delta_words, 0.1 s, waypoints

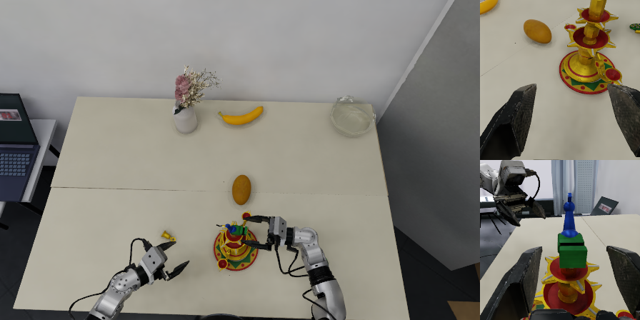R 1 928 256, -99 -1 14, 14 -1 99, 55. L -186 951 197, 71 42 56, 62 0 -79, 61. Camera 1107, -1 89 46, 100 2 0

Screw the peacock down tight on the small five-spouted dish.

R left 23 down 3 ccw 1 tipright 1 close 1 L up 1 tipaway 0 open 1
